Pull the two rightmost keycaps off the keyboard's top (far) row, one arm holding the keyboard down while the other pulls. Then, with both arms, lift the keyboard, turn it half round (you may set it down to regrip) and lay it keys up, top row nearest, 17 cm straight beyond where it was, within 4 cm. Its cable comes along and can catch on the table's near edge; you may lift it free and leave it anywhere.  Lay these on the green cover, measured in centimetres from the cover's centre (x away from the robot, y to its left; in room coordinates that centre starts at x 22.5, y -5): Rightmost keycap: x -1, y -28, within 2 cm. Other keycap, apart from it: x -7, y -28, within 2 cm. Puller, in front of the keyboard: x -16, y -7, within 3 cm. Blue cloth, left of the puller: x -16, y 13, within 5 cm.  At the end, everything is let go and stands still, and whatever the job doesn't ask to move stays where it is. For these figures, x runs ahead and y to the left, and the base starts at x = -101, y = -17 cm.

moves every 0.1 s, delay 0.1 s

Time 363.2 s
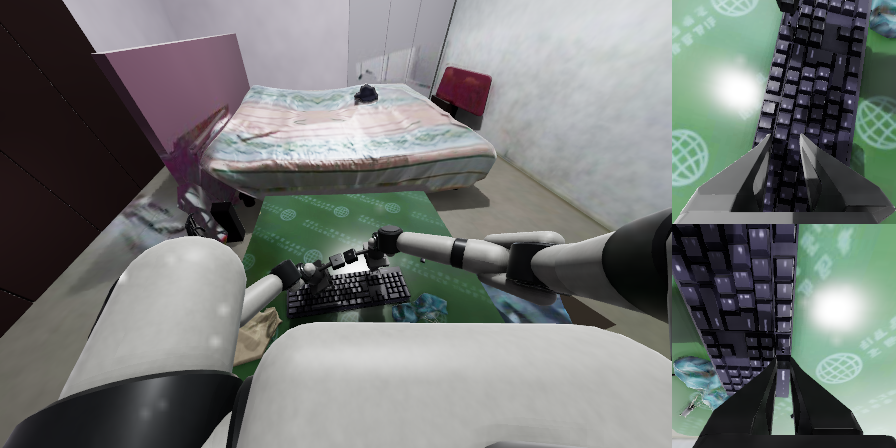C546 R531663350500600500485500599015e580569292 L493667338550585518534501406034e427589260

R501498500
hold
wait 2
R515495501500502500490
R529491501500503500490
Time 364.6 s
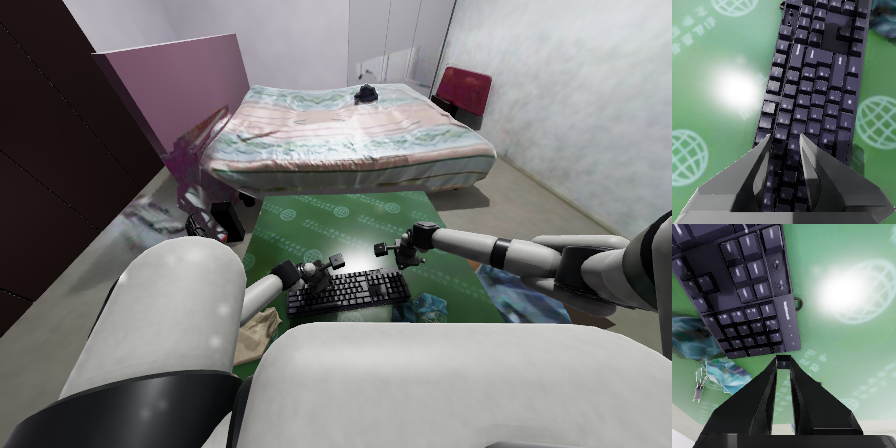C546 R558661350500600499509501600015e594565285 L493667338550585518534501406034e427589260

R536504502500512500490
R537504501500511499490
R537503501501511500490
R537504501501512500490
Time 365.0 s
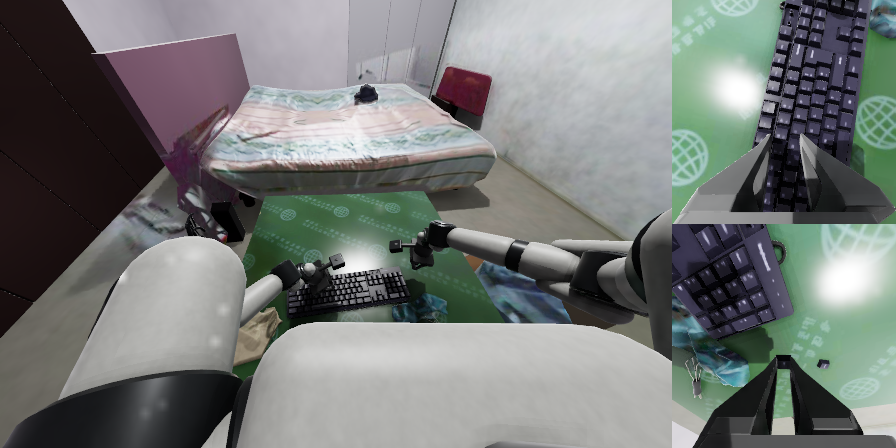C546 R571661351500600499524501597015e597564282 L493667338550585518534501406034e427589260

R537504501500511499490
R523503500500507500490
R511509501500504500490
R506515502
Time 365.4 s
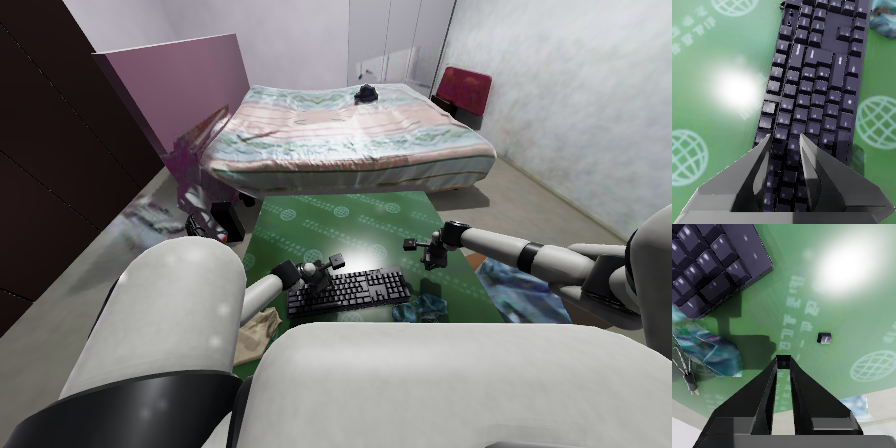C546 R583663350501600499537501593015e599565280 L493667338550585518534501406034e427589260

R505518501501501500490
R498514503502500501490
R499510504
R501508504
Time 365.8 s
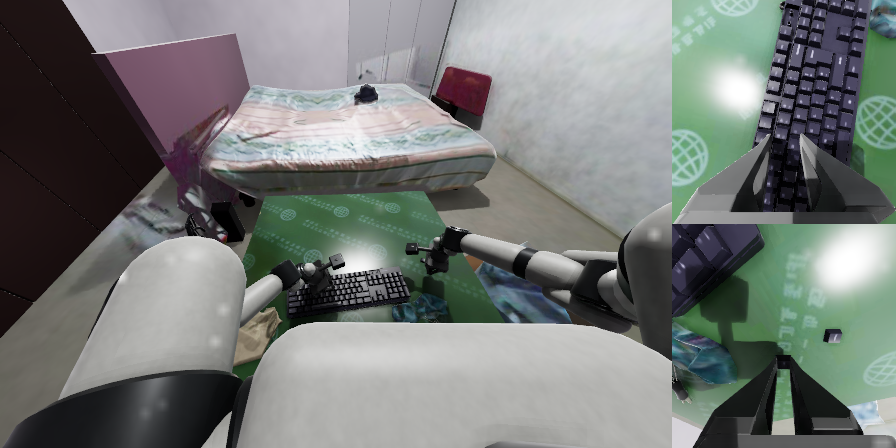C546 R586669350501600498539501592015e598568280 L493667338550585518534501406034e427589260

R501507504501500501490
R500506504
R500506503
R498507503
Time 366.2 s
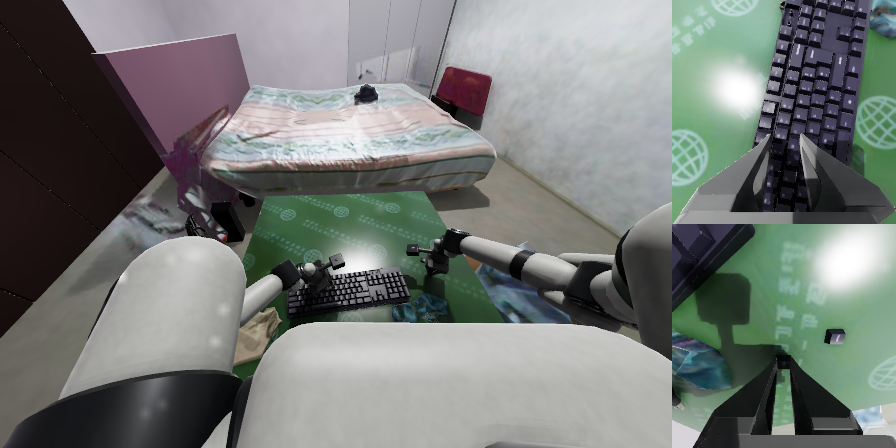C546 R587671350501600498540501592015e597569280 L493667338550585518534501406034e427589260

R498505503
R498503503
R498500504
R499500504
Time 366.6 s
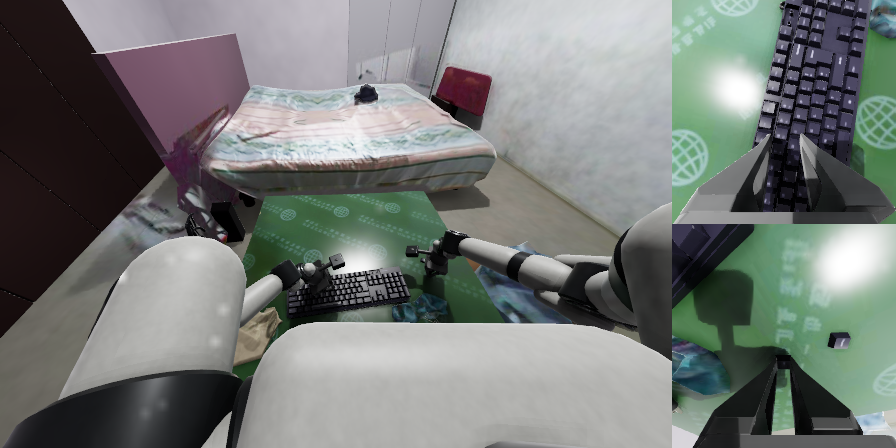C546 R586673350500600498540502592015e596570280 L493667338550585518534501406034e427589260

R499500504
R499500504
R499500502
hold
hold
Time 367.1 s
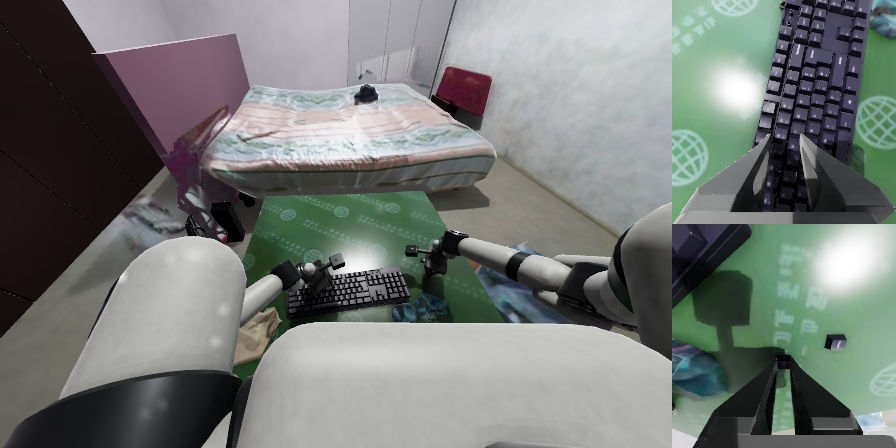C546 R586673351500600499539501592015e596570280 L493667338550585518534501406034e427589260

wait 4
R500500500500501500514 L496486497499498502500
R500500500500501500510 L491472495498497503500
R500500499500500499508 L492474498
R500493499 L480487496499495506511
R500486499 L469494490496491510511
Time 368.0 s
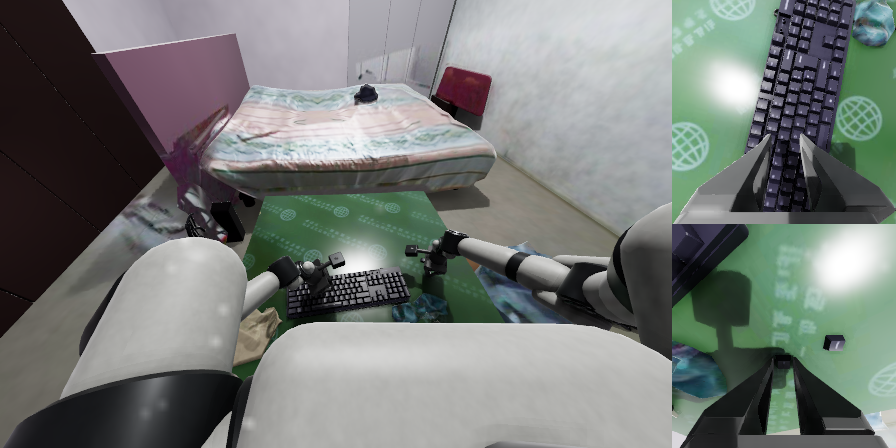C546 R586673351500600500540500592023e596570280 L491661334547587516536497407037e424586259

R500487499 L474494492497493508506
R503479495499499500500 L475496491497494507512
R499470488499497501500 L470495489496492509512
R500474490499497500500 L474495492497493508507
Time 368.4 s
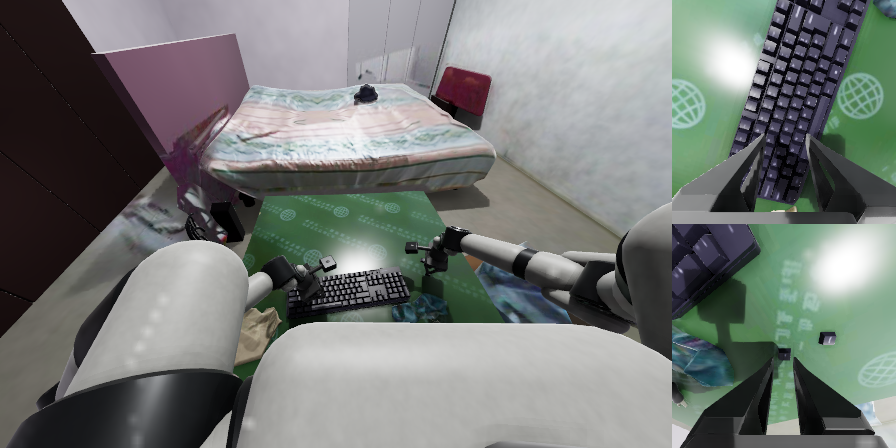C546 R585668351500600500538500592023e598568279 L482661329537592514545496411049e421583257

R501485484499493500517 L476495491497494508512
R494494473499487501517 L472494488496492509512
R492499474498489501510 L475494492497493508507
R494498475499490501514 L475495491497494508513
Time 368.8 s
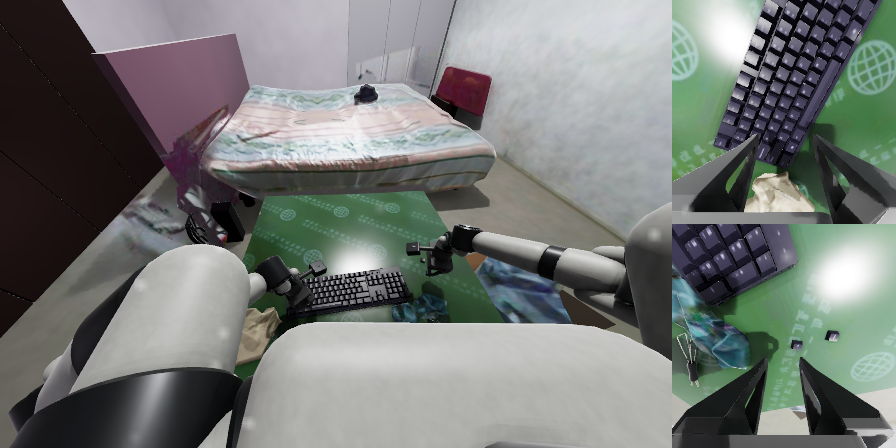C546 R582660345498600501525500597038e605560275 L470661322522597510556496417066e418581255

R490495474500486502514 L472494488496492509512
R494497477499489502508 L475495492497494508507
R495496476499488501514 L482505494497494508507e501498506
R491494471500484501514 L484513495495491510506e508506510
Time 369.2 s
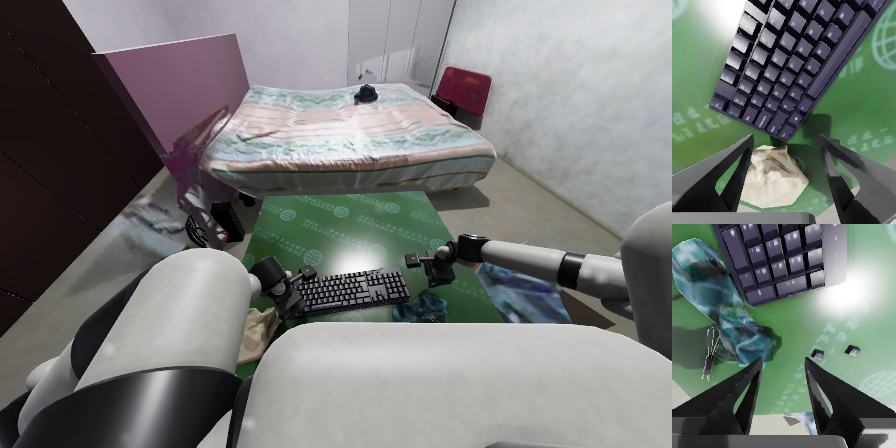C546 R578659336495600499509501600054e608556271 L461662316510599505564497423079e417580253

R492497477499489501508 L488508499497493507500
R497497482500491501514 L499496509
R495495481501489501514 L502494509
R494496477500489501508 L500494510
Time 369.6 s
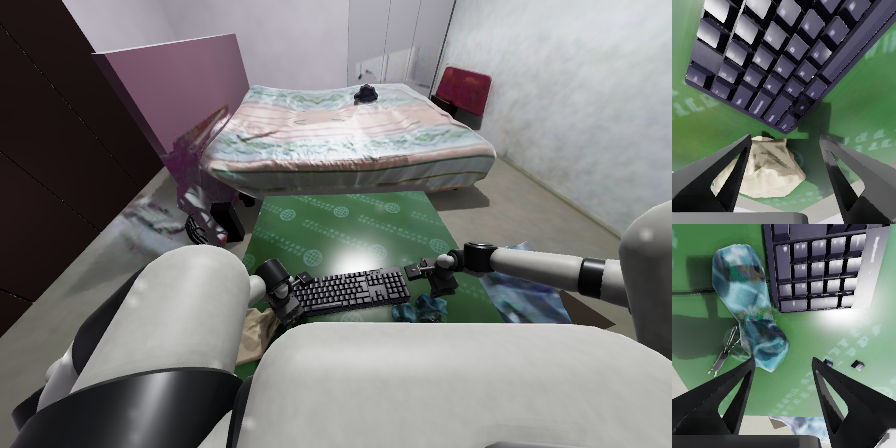C546 R574658327493600499492501600072e611552268 L457666313502600499569498428083e418582255

R496498486499494500500 L500494509e498494507
R499496491500495500513 L500495508e497493508
R497496489500494500513 L498496508
R497497487499494501508 L497499502
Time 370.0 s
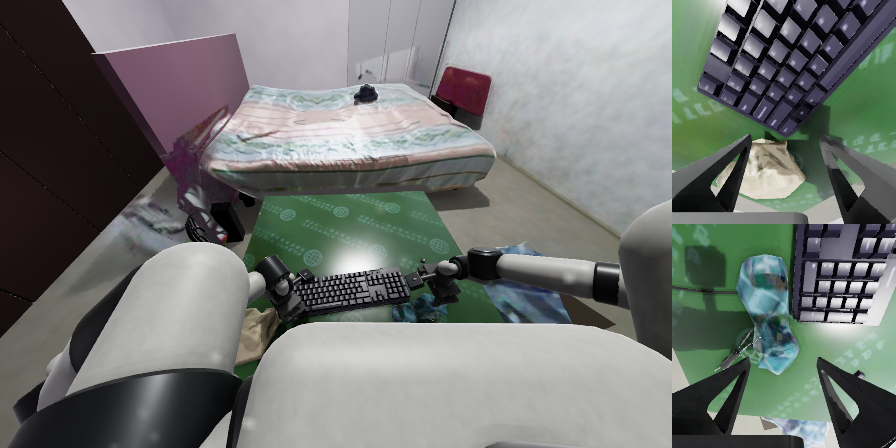C546 R571657322492600498482500598084e612550266 L458665315503600501569499428083e418581256

R497498489499495501500
R499497492500496500500
R497498491500496500500
R497498491500496500500
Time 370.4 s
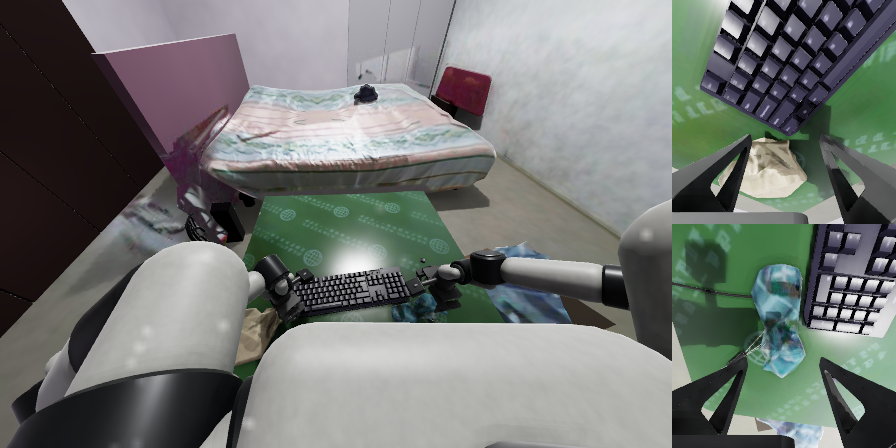C546 R570657319491600497476501597088e613548264 L457665315502600501569499428083e418580256

R498497491500496500500 Le498493506
R500497494 Le498493506
R501498498 L498498502
R500498499 L499499502
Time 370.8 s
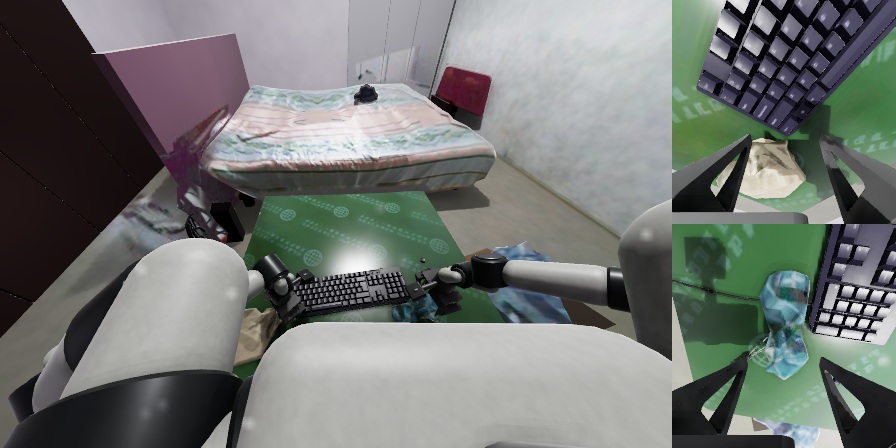C546 R569657316491600497472501596088e613547264 L458665315502600501569499428083e417579257

R500498499
R500499499
R500499498
R500499498
hold
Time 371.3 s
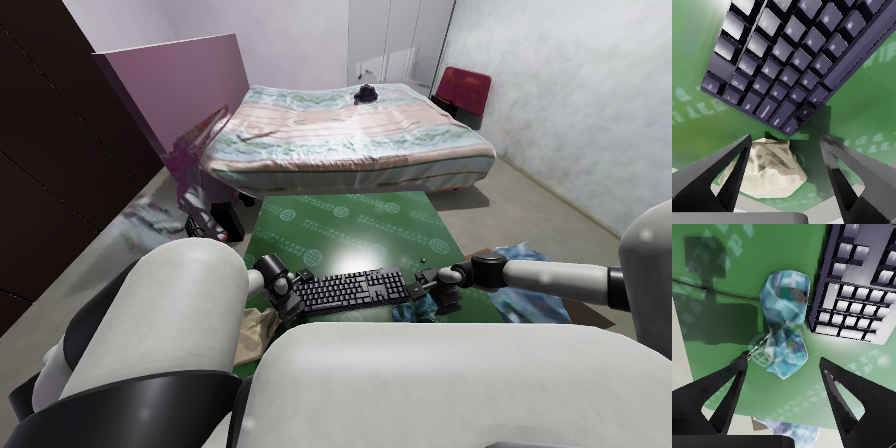C546 R569656316491600497472501596088e613547264 L457665315502600501569499428083e417579258

hold
hold
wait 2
R509506506501499497500
R518513513502499494500
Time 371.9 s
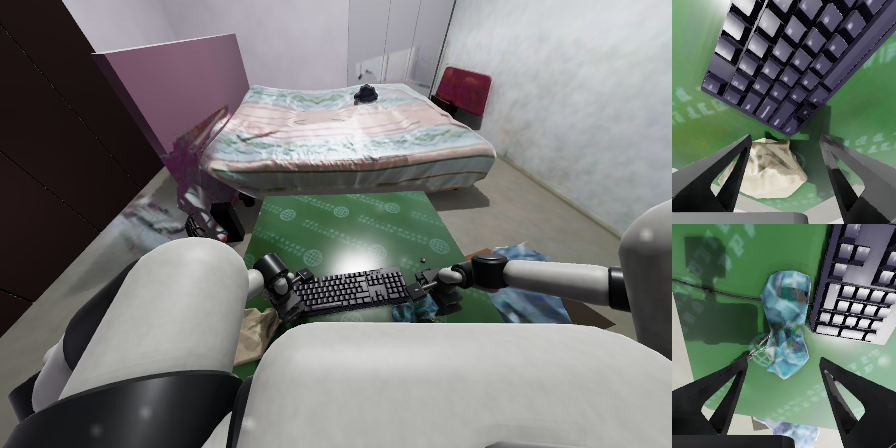C546 R569656316491600497472501596088e613547264 L457665315502600501569499428083e417579258

R521520514502500493496
R512521511501499496500
R504516506500499498500
R501514503
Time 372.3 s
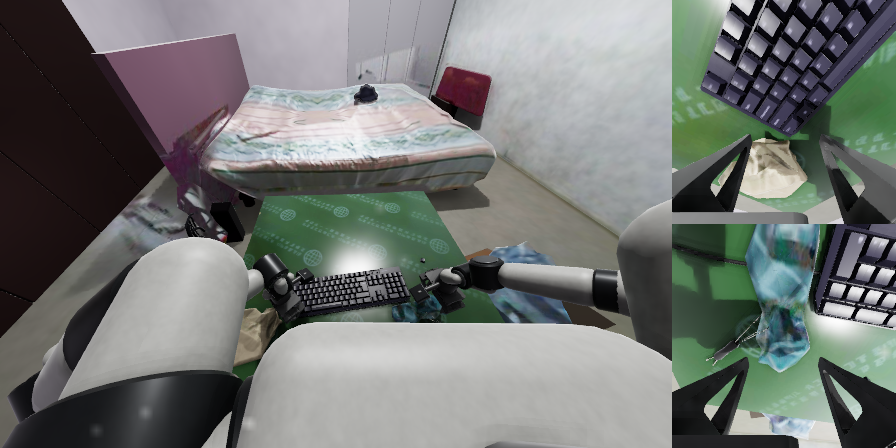C546 R577663320500600499469501595085e612551265 L457665315502600501569499428083e417579258

R499513503
R499513502
R499511501
R498509503
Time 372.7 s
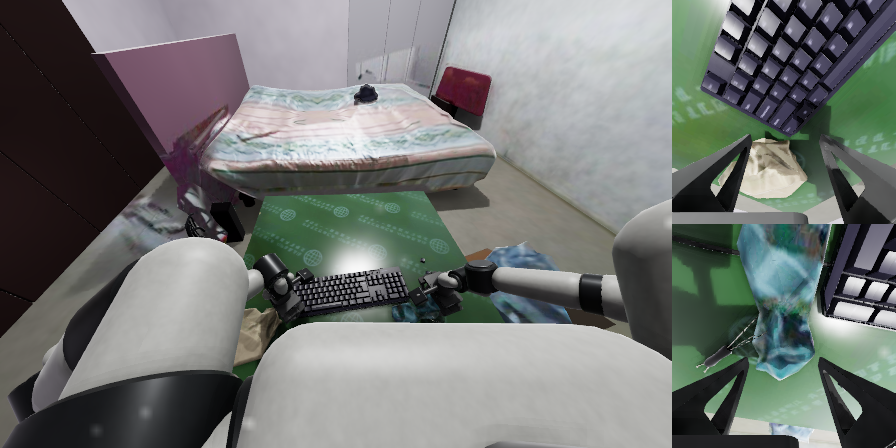C546 R578668320501600499469502595084e611555266 L457665315502600501569499428083e417579258

R499508503
R498507503
R499508502
R499506503
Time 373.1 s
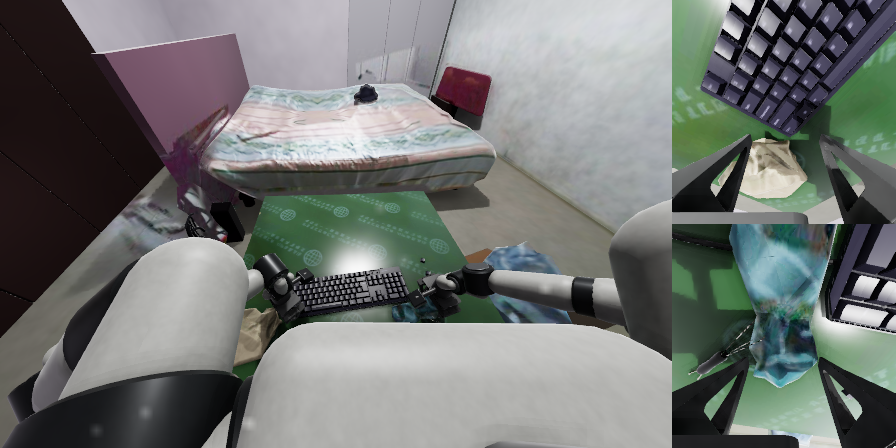C546 R578671320501600499469502595084e610557267 L457665315502600501569499428083e417579258

R498504503
R498502503501501500495
R499501503501501500495
R500500502500501500495
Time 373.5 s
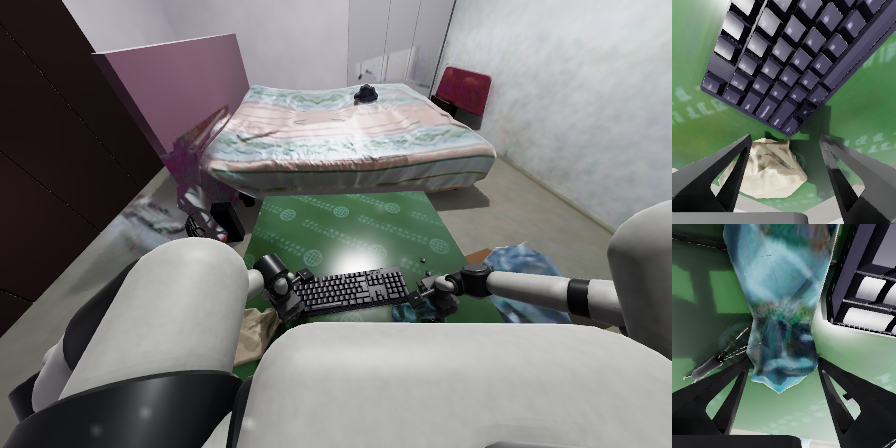C546 R577673320501600499469501595081e609558267 L457665315502600501569499428083e417579258

R499500502500501500495
R500500503500501500495
R500500502500501500495
R501500500500501500495
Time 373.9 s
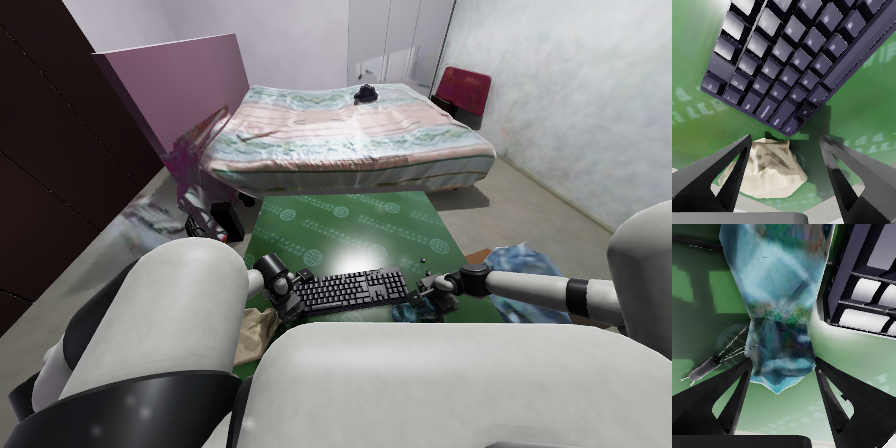C546 R577673321500600500469501595075e609559267 L457665315502600501569499428083e417579258

R500500499500500500495
R501500500500500500495
R501499500500500500495
R500499500500500500495
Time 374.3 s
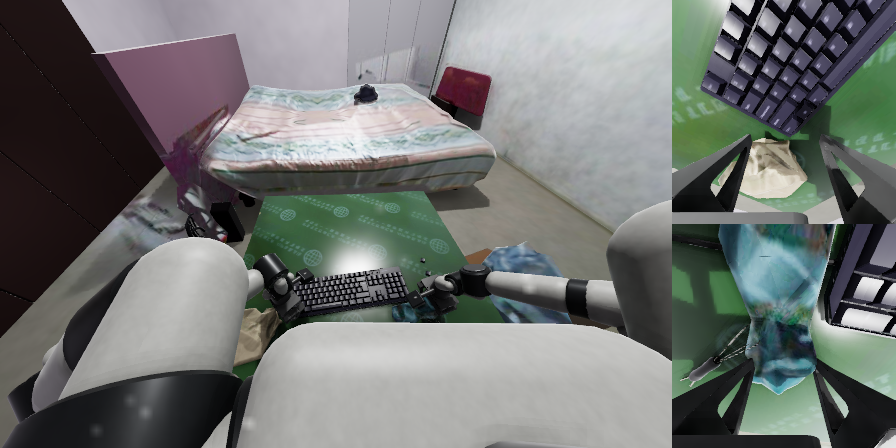C546 R577673321500600499469501595068e609559267 L457665315502600501569499428083e417579258

R500499501500500500495
R500499501500500500495
R500499501500500500495
R500499501500500500495
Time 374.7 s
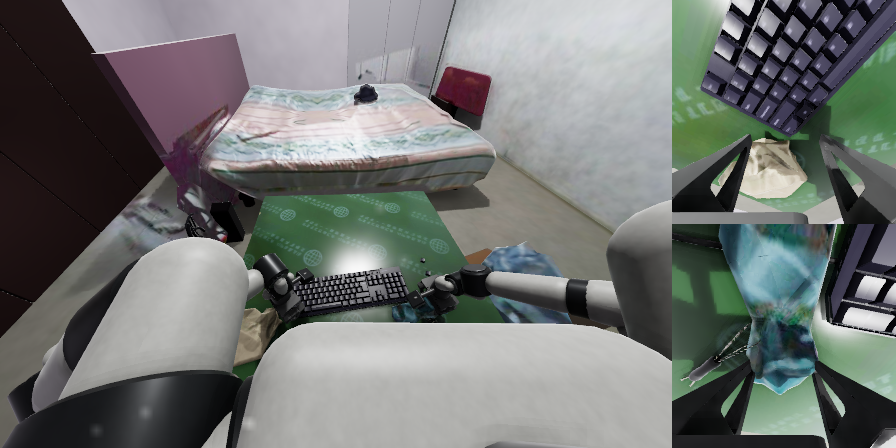C546 R577673321501600499469501595065e609559267 L457665315502600501569499428083e417579258

R499499501501500500507
hold
hold
hold
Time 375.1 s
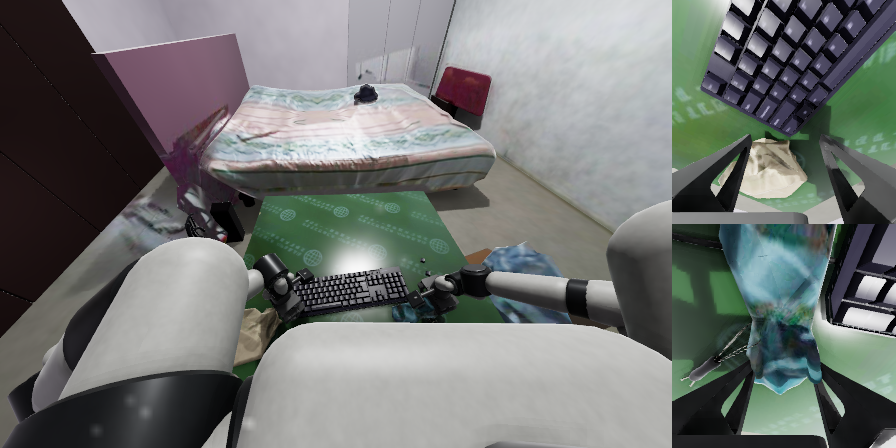C546 R577673321501600499469501595065e609559267 L457665315502600501569499428083e417579258

R509498507
R517496512
R524497514
R525497513
R524497511
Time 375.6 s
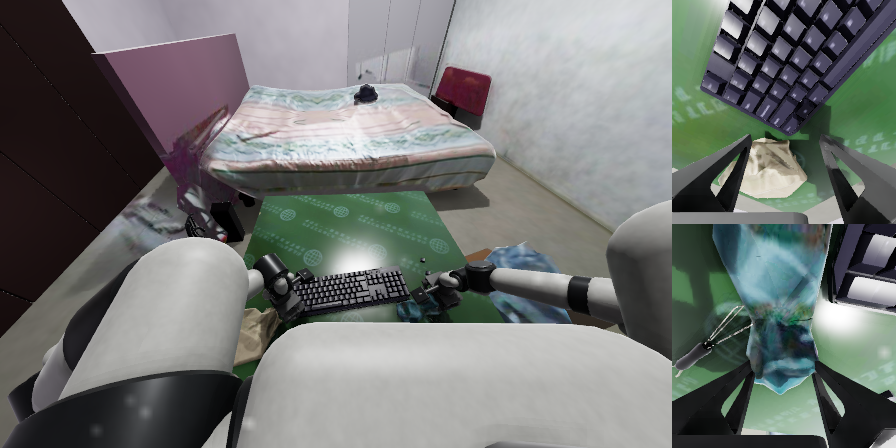C546 R583673324501600500469500595065e609559267 L457665315502600501569499428083e417579258

R524497510
R515498506
R514498505
R513499504
